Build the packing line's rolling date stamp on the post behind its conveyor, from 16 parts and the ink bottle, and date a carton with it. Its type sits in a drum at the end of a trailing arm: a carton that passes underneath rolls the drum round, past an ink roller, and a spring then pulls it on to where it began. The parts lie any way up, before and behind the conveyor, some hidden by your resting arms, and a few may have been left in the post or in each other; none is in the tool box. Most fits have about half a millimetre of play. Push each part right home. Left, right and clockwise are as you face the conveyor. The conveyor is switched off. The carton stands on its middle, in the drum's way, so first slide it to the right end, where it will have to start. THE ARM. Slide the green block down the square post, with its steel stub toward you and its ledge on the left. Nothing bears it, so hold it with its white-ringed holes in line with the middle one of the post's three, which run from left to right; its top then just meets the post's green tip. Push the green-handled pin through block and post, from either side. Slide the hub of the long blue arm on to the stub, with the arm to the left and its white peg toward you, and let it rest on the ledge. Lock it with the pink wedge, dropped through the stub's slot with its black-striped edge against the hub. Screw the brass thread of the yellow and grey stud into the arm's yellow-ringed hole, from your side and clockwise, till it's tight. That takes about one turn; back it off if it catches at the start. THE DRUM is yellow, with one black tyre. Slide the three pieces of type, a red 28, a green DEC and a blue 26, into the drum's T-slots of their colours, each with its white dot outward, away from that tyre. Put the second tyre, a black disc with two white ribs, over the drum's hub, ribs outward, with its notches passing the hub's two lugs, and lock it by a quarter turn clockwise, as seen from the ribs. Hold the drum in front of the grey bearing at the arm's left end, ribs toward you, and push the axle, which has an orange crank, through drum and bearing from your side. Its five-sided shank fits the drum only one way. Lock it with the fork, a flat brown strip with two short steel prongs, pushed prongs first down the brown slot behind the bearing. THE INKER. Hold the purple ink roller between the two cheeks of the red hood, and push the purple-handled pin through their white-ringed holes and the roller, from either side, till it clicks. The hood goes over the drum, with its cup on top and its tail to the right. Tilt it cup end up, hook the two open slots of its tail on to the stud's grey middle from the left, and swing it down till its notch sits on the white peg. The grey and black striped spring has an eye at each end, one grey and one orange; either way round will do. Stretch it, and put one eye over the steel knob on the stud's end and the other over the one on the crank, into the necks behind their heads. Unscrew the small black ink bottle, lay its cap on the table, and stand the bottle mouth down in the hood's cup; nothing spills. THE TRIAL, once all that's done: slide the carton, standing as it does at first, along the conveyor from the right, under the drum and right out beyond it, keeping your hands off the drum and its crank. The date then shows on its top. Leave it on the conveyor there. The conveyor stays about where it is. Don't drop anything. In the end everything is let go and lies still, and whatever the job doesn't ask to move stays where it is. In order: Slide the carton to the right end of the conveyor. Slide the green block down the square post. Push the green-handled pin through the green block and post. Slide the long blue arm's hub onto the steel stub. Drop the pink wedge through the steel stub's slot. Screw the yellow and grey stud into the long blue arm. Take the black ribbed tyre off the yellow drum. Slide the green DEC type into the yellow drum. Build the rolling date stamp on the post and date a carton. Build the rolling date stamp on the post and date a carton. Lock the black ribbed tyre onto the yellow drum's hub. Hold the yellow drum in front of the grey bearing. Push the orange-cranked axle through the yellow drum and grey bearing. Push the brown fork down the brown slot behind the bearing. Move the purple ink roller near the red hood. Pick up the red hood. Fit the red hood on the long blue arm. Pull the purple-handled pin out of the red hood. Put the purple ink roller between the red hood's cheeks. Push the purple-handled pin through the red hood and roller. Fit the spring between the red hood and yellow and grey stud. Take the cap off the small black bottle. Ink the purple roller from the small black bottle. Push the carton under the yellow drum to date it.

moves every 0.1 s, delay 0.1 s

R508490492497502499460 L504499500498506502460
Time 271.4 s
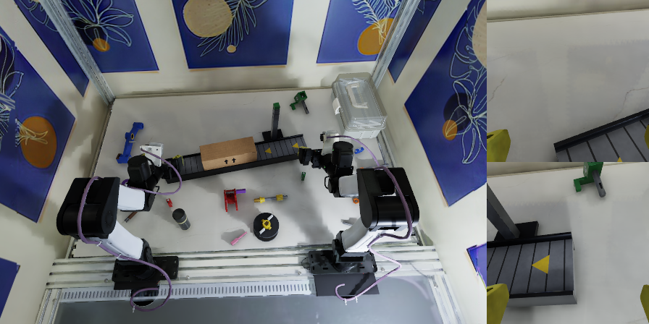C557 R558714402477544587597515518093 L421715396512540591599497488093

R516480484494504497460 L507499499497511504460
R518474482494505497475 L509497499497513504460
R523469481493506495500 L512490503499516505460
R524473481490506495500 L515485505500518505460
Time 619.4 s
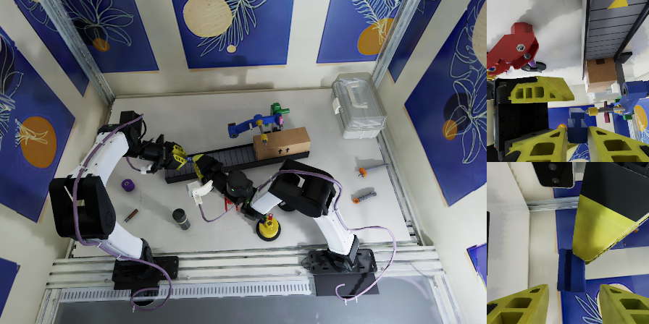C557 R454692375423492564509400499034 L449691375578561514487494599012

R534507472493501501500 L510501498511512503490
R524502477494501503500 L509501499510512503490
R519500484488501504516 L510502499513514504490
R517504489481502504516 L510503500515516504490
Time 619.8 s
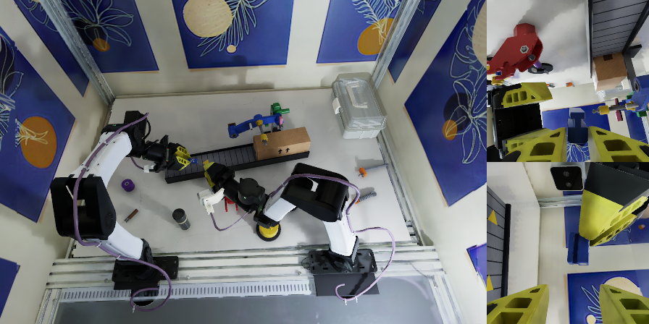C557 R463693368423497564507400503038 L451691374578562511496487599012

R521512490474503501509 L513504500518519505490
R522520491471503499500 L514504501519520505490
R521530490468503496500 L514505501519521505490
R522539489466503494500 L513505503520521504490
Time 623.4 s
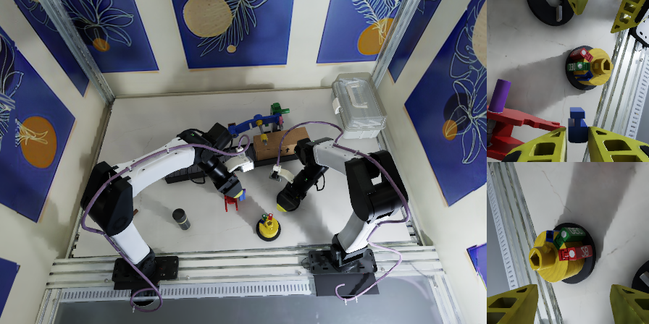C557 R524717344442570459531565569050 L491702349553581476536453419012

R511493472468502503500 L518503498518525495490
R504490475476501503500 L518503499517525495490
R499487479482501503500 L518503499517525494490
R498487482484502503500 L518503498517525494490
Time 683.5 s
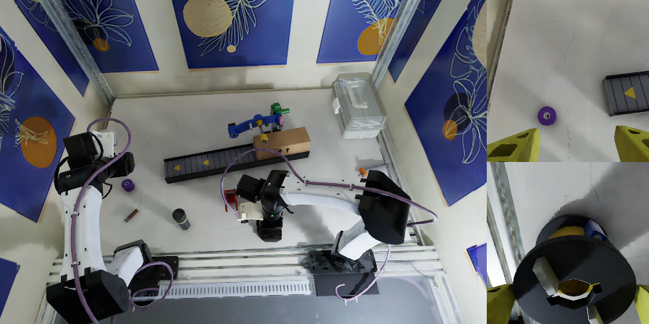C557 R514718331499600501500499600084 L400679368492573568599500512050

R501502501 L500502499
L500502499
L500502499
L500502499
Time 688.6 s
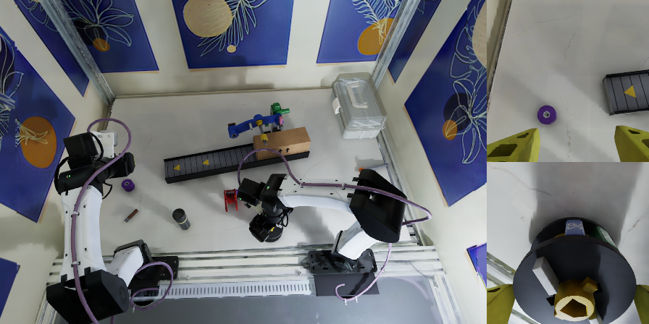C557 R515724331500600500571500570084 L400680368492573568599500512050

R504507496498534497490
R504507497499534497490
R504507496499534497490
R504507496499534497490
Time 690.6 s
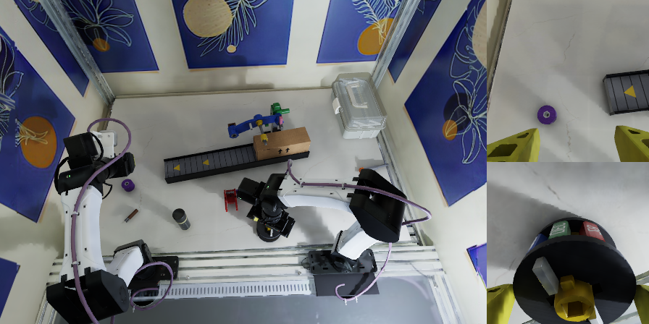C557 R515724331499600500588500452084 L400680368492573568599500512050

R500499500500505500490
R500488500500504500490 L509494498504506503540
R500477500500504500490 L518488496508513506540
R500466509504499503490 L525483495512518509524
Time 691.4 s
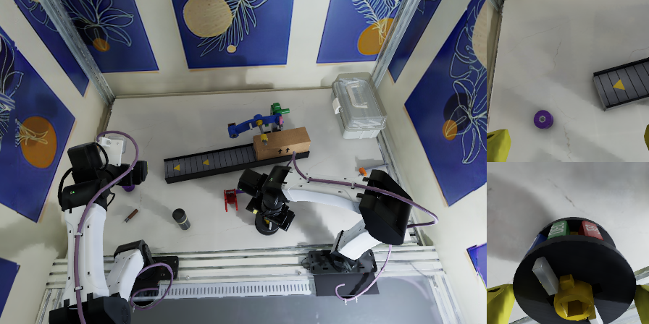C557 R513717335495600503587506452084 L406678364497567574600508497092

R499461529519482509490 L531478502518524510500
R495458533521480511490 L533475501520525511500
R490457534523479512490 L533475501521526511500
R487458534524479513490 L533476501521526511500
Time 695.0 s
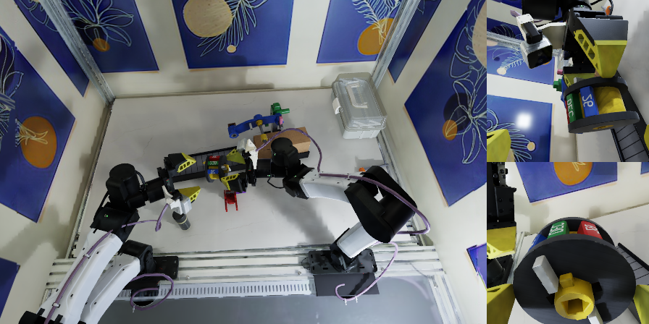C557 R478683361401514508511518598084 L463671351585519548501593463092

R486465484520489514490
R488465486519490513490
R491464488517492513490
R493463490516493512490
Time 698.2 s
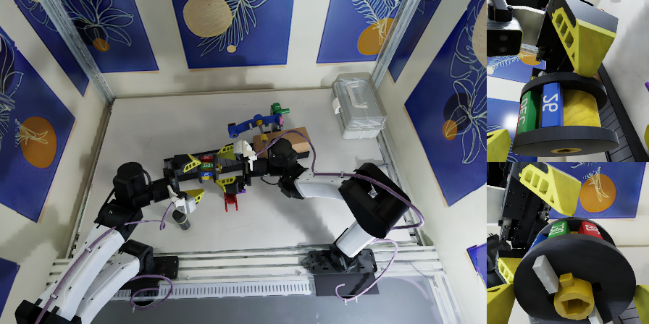C557 R474674357400501498498501600084 L466675351585524546499590456092

R500497500 L506490509
R500496500 L507489509
R500496500 L508490509
R500496500 L509490509
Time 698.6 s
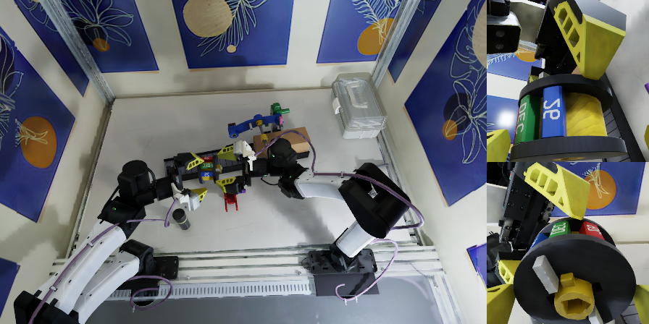C557 R474675357400502498498502600084 L468676353585525547500588453093

R500496500 L509490509
R500496500 L506490507
R500496500 L504490506
R500497500 L503490505
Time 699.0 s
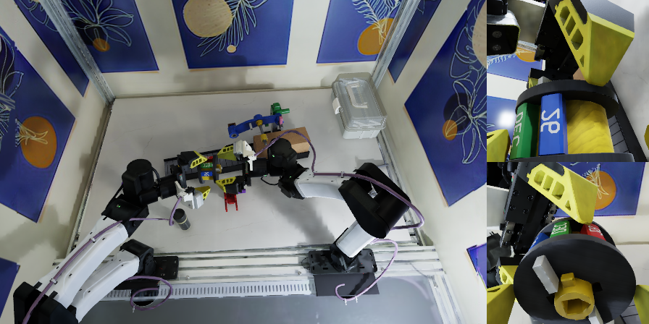C557 R474675357400502498498501600084 L470676354585524547500588453093

R500498500 L502490504
L502491504
L502492504
L501493503
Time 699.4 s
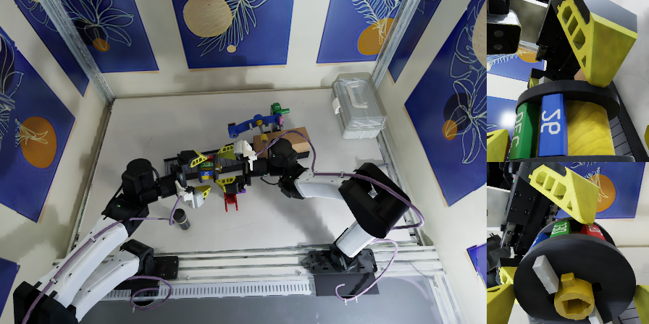C557 R474674357400500498498500600084 L470675355585524547501589454093

R500502500 L501495502
R500503500 L500495501
R500504500 L500496501
R500504500 L500496501
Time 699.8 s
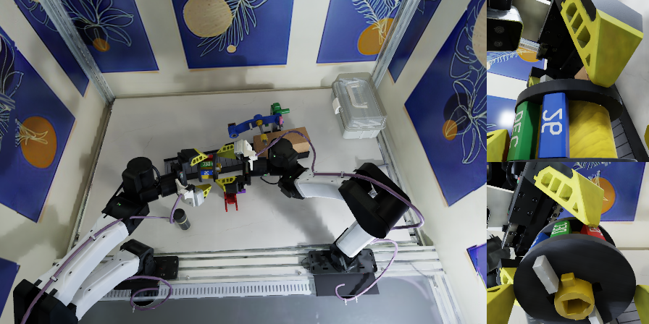C557 R474673357400499498498499600084 L470674355585524547502588453093

R500504500 L500496500
R500504500 L500496500
R500504500 L500497500
R500504500
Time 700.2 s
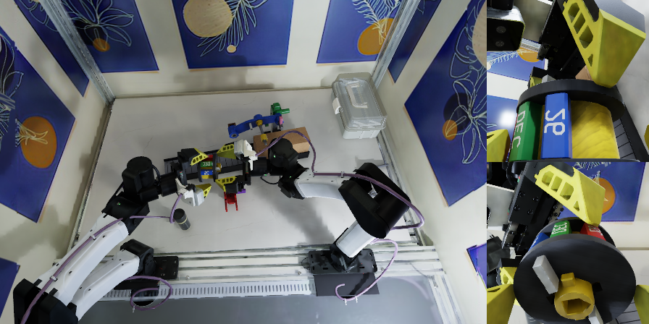C557 R474673357400499498498499600084 L470674355585524547502588453093

R500504500
R500504500
R500504500
R500504500
R500504500
R500503500
R500502500
hold
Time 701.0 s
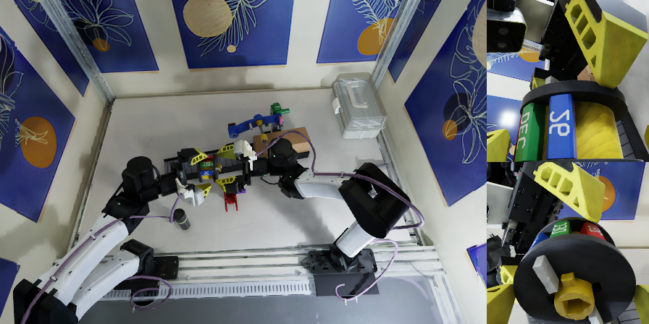C557 R474674357400500498498500600084 L470674355585524548502588453093

hold
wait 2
L503501502498500500500
L506502504495500500500
L505501504496500500500
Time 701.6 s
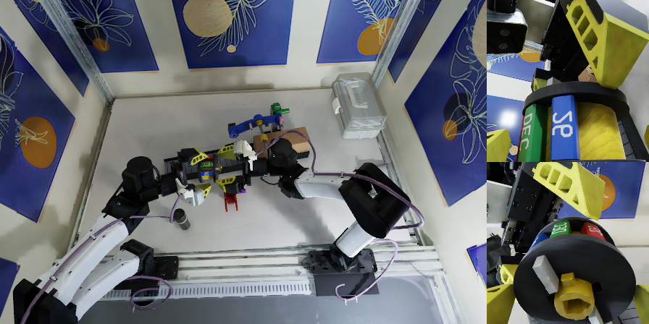C557 R474674357400500498498500600084 L471674355585524547502588453093

L505501504496500500500
L505501504
L506500503
L506499504
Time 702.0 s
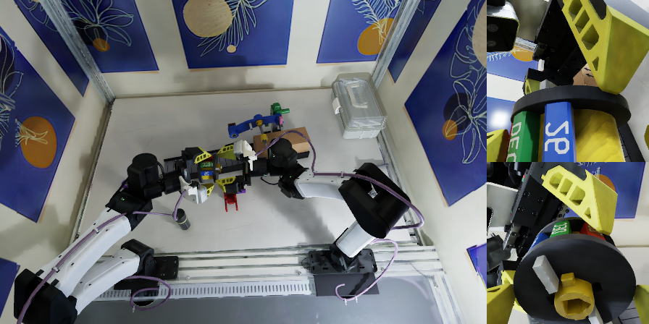C557 R474674357400500498498500600084 L473675357585527546500586449093

L507499505
L506498504
L504497503
L501497502
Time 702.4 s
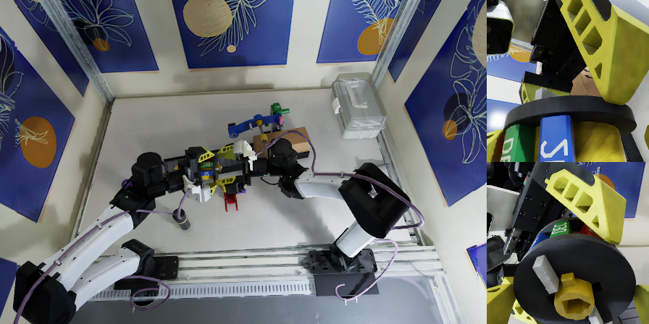C557 R474674357400501498498500600084 L474676358585527545500586449093

L501497502
L501497502
L501497501
L500498501
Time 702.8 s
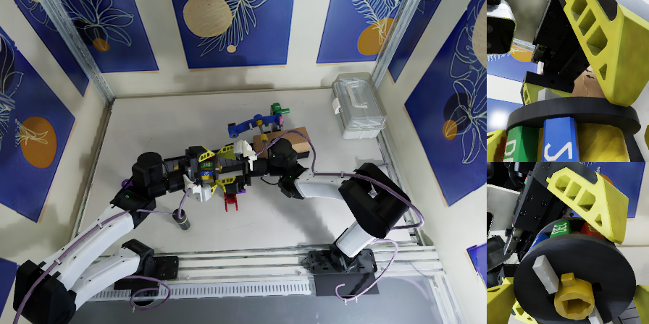C557 R474674357400501498498500600084 L475676358585527546501586449093

hold
hold
hold
hold
L500500500500500500480
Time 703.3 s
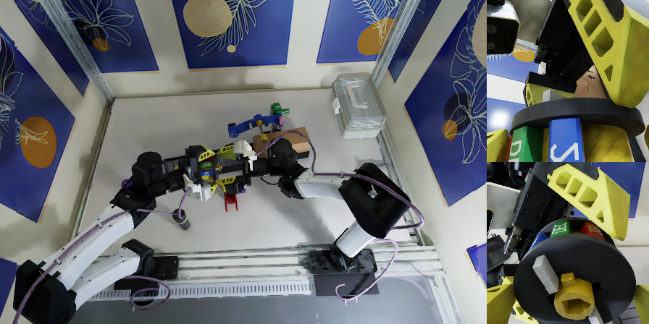C557 R474674357400501498498500600084 L475675358585526546501586449093

L500500500500500500480
L500500500500500500489
L500500500500500500490
L500500500500500500490
L500500500500500500490
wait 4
R500500500500500501514
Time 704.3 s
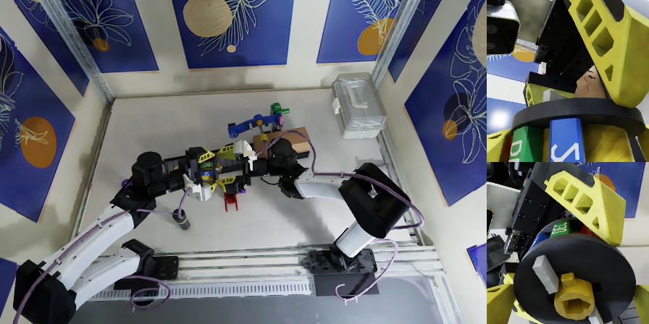C557 R474674357400501498498500600084 L475675358585526546501586449083

R500500500500500501510
R512500501500500500508 L510507501496500500490
R524506502497500498500 L520512503491500500490
R537508503495504497500 L528515504488500500490
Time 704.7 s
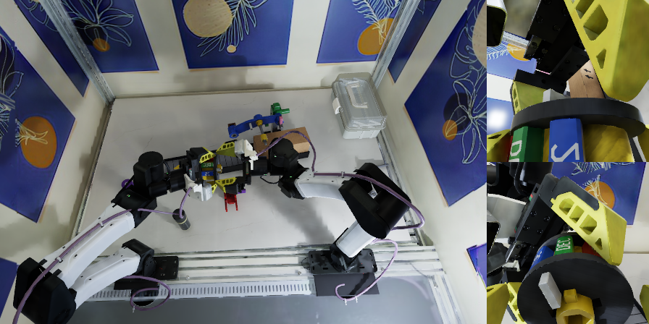C557 R475671357400497498498496600092 L476678358585529545500584445083

R546513503492507496500 L530510508488500498490
R536517500490505495500 L522496509494498496490
R529518501487509495477 L523492511496498495490
R526521505482515494477 L525493510495498495490
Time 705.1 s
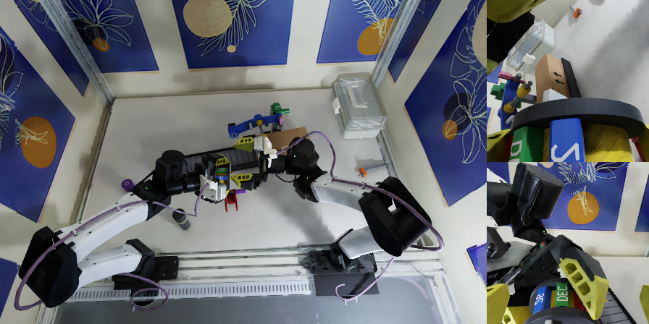C557 R487666358400494506506492600088 L484687358584540537496572431083

R530525508479521494487 L521492508497499495490
R532525515478526494500 L513489506500499495490
R532530520476528494500 L506484505503499495490
R532537522475530493500 L505482504505500495490
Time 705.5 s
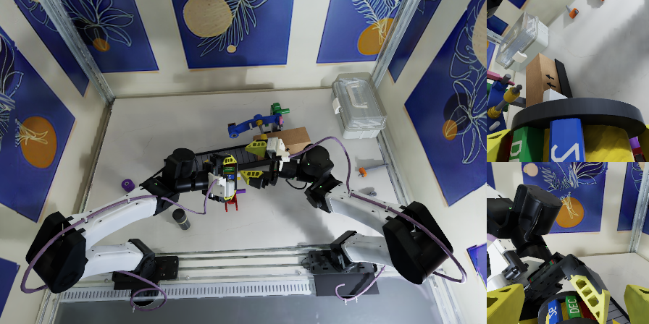C557 R495662356402492520520497598070 L488690360583543535497567426083

R534542523474531493500 L505483504505500495490
R535545523474531493500 L505484504505500496490
R536547523474531493500 L504485503505500496490
R536549522474531493500 L503489502504500497490
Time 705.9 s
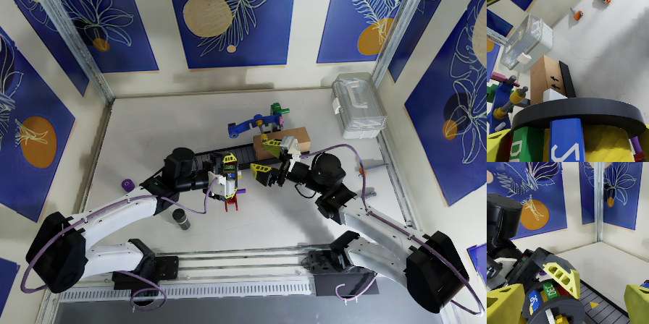C557 R504662360411493546545508589070 L489688360584540536499568427083

R536552519475530493500 L501494501502500498490
R537553517476530493500 L500498500
R538555517476530493500
R539555517476531493500
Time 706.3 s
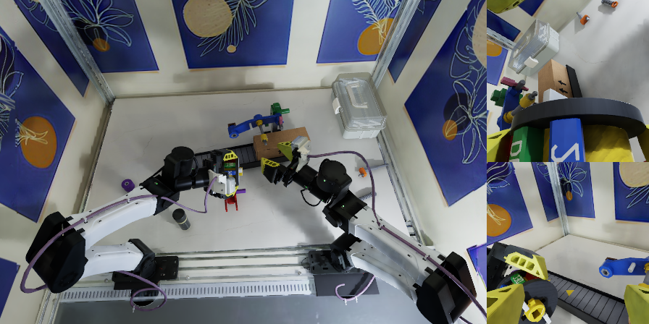C557 R514664364426499568567519572070 L490686361585537537501570429083

R540555516477531493500
R541555514478531493500
R543553513479531493500
R544552511479531493500
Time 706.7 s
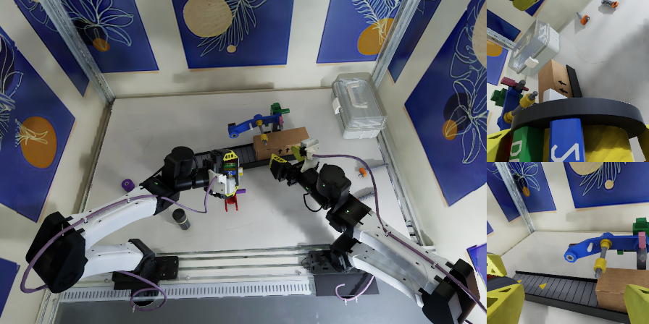C557 R523670368447509584583527550070 L490686361585537537501570429083

R544550510480531494500
R544547508481531494500
R545543508483532494500
R546540507483532494500
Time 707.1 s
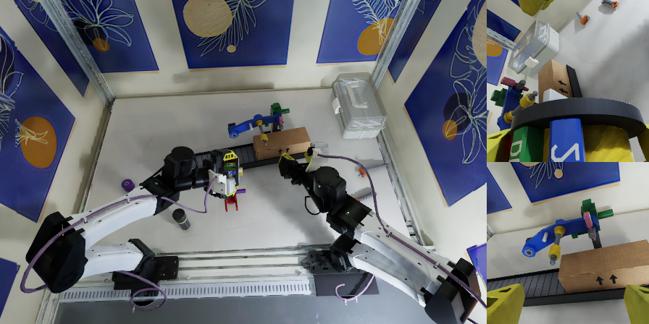C557 R534678371470521593592531522070 L490686361585537537501570428083

R545538506484532494500
R545535505485531494500
R546534504486532495500
R546533503486532495500
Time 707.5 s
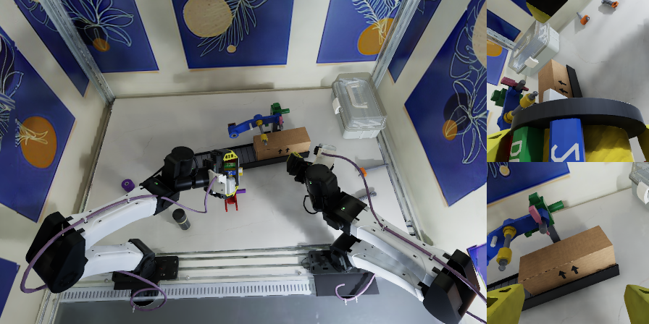C557 R543685374495531595595531494070 L490686361585537537501570429083

R548533503486533494500
R549532502486532494500
R549533500487532494500
R549534497487532494500
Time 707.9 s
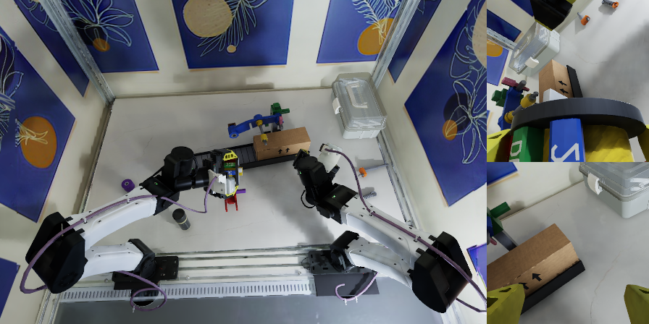C557 R553692377521541589590528466070 L490685361585537537501570429083

R548533496487532494500
R548533495487532493500
R548534494486531493500
R548534492486531492500
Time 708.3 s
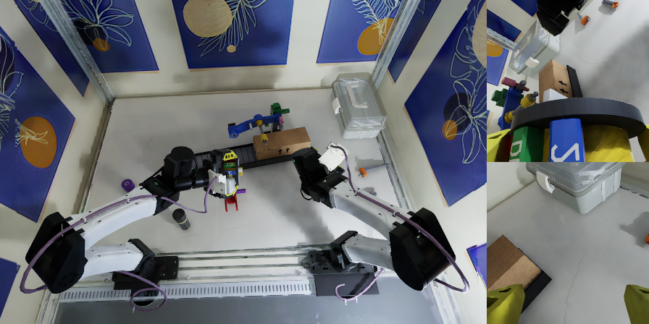C557 R563699380544549576577524440070 L490685361585537537501570429083

R548535490486531492500
R548536488486530492500
R546536485486529492500
R542533483486526491500
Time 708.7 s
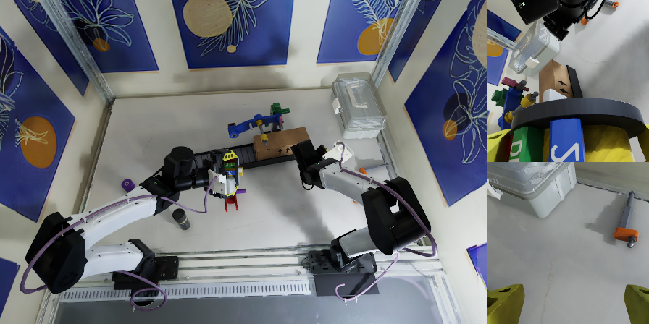C557 R574708383562554557557518420070 L490685361585537537501570429083

R537528483486522491500
R528518481488516491500
R526515479488513491500
R524515479487512491500
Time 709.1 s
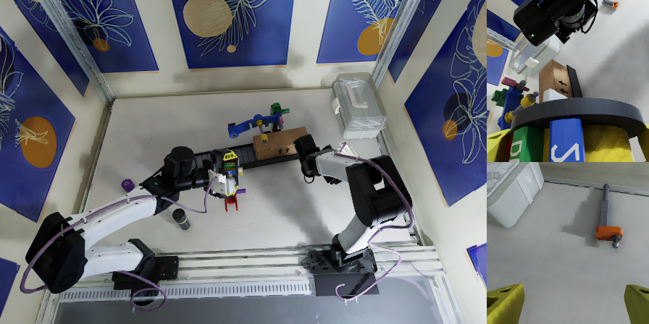C557 R580715385570556543542516411070 L490685361585537537501570429083

R526517479486512491500
R525517479485511491500
R523514477485510491500
R521513478485509491500
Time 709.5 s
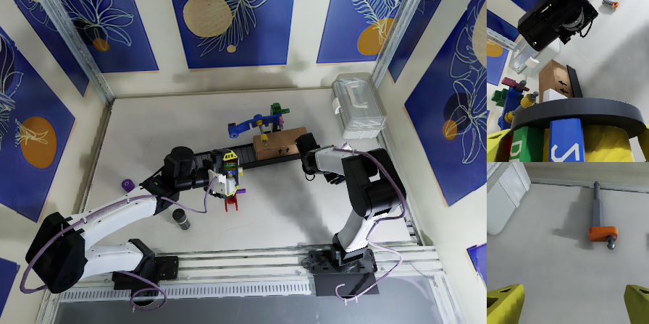C557 R583718385573557536534515407070 L490685361585537537501570429083

R521513478485509491500
R522514477484508491500
R520512476485507491500
R518509475485505491500
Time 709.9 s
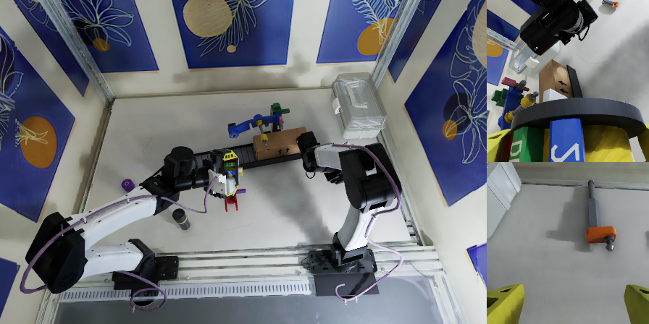C557 R585720386575558532529514405070 L490685361585537537501570429083

R516507475485504491500
R515507476485504491500
R515507476485504491500
R515507476485504491500
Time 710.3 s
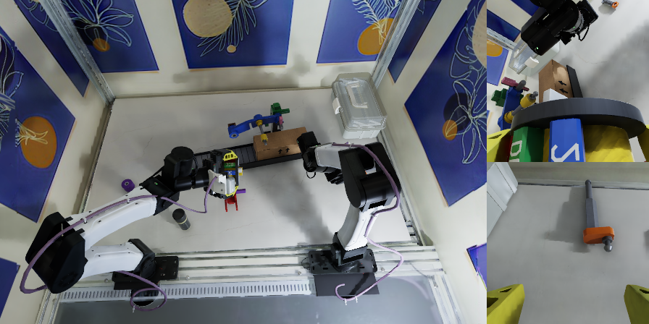C557 R585721386576558530528514405070 L490685361585537537501570429083

R514505477486503492500
R510502481489502494500
R506500485491501495500
R504501488493500497500
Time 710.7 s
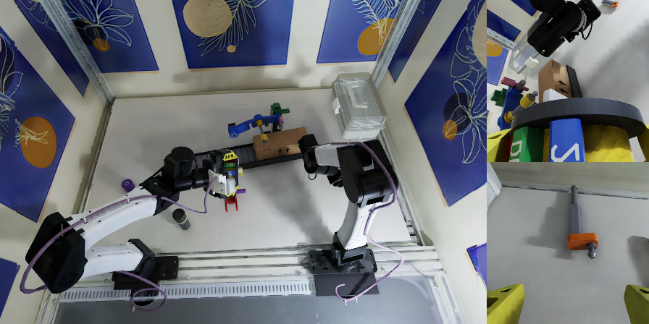C557 R588722383580555524525506403070 L490686361585537537501570429083

R502502491494500498500
R501501495496500500500
R500501497
hold
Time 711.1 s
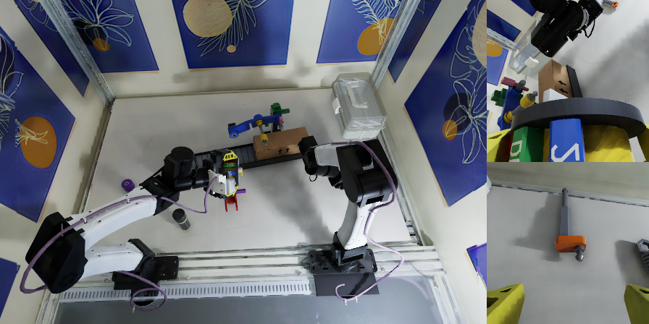C557 R589722380581554521525500403070 L490686361585537537501570429083

hold
hold
hold
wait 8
R511509504501499501500
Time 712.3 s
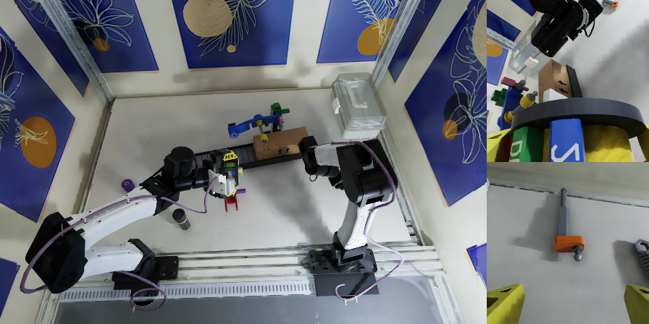C557 R589722380581555521525500403070 L490686361585537537501570429083

R520515507
R520516506
R518518506500497500500
R513516508500495501500
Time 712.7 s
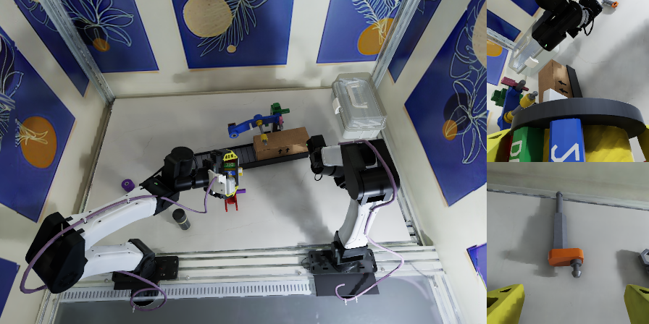C557 R595725381581555519523501403070 L490686361585537537501570429083

R514515508500496501500
R512513507500496500500
R507510506501496500500
R505508504501497500500
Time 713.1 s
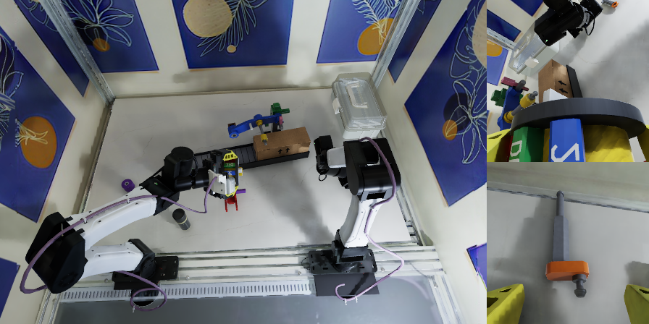C557 R600728383580556519524500403070 L490686361585537537501570429083

R505507503
R506508502
R506509501
R506509501
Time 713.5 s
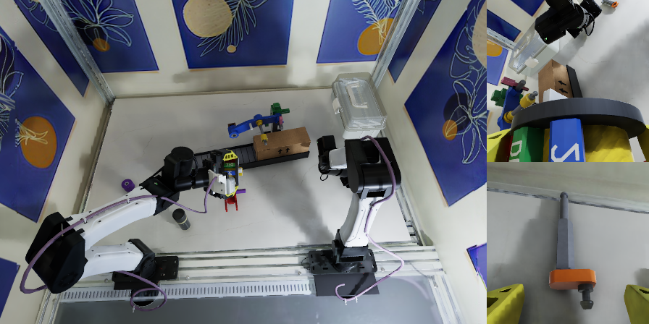C557 R602730384580556520524500403070 L490686361585537537501570429083

R505508500
R503507500
R501505499
R500504499
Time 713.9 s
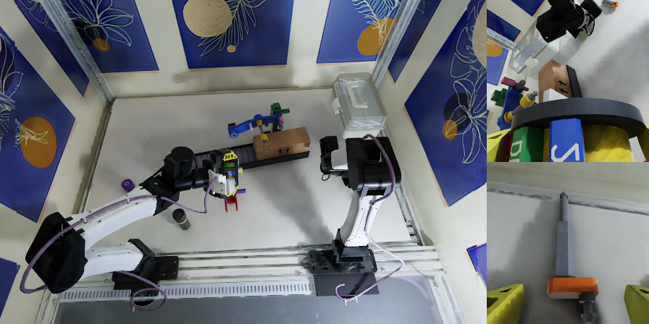C557 R603731385580556520525500403070 L490686361585537537501570429083

R499504498
R499504497
R499504497
R500503498
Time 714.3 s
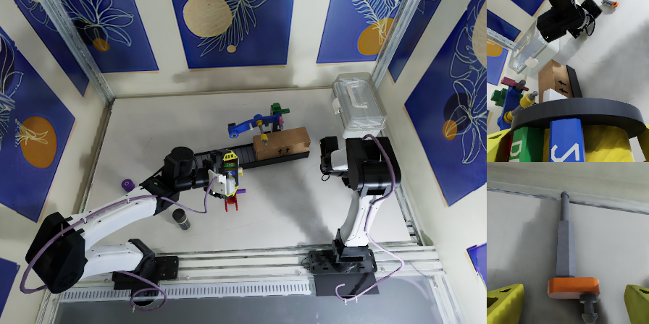C557 R603731384580556521525500403070 L490686361585537537501570429083

hold
hold
hold
hold
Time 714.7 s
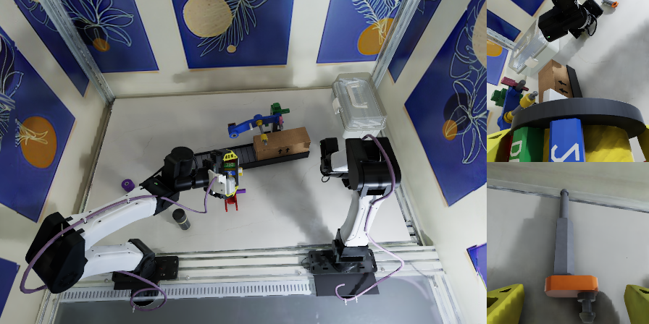C557 R603732384580556522526501403070 L490686361585537537501570429083

hold
hold
R500500499500500500460
R500500499500500500460
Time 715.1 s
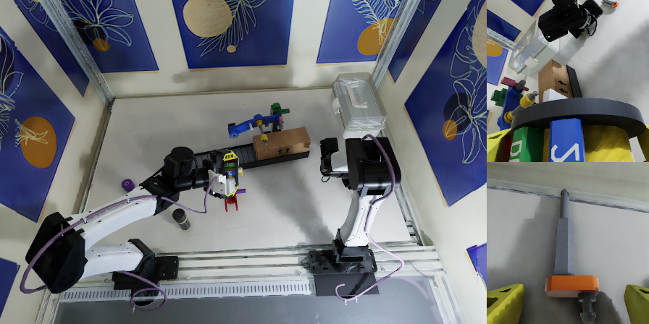C557 R603732384580556522526501404061 L490686361585537537501570429083

R500500500500500500472
R500500500500500500489
R500500500500500500489
R500500500500500500489
